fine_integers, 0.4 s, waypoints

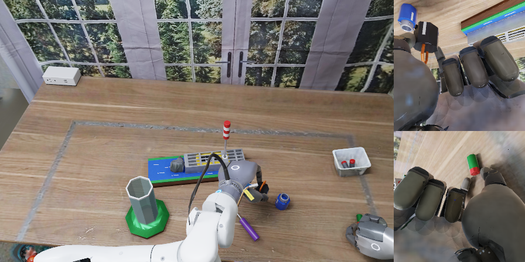R 396 -495 13, 79 -18 -58, -23 -97 0, 24, tips -56 -145 231, -54 -178 230, -27 -144 133, -6 -146 124, 10 -148 125. L 450 -192 126, 8 -41 -91, 98 19 0, 34, tips -64 142 223, -63 187 224, -29 150 123, -9 152 120, 9 156 115. Camera 20 -27 878, 65 1 -76, 2 -100 0
39555,-49538,1343,26861,-3094,13846,2357,-5637,-14530,23063,-5411,-17774,23012,-2734,-14449,13283,-590,-14639,12395,1039,-14792,12464,45034,-19176,12612,17629,21484,-3931,3393,-6416,14239,22342,-6334,18715,22396,-2911,15002,12281,-881,15221,11984,916,15570,11493

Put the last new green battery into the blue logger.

41229,-49665,1301,26824,-3009,14055,2630,-5607,-14584,23046,-5399,-17747,23003,-2735,-14449,13282,-597,-14650,12380,1037,-14796,12459,45022,-19179,12595,17634,21460,-3944,0,-6417,14231,22344,-6333,18712,22395,-2911,15002,12280,-882,15223,11981,916,15569,11495
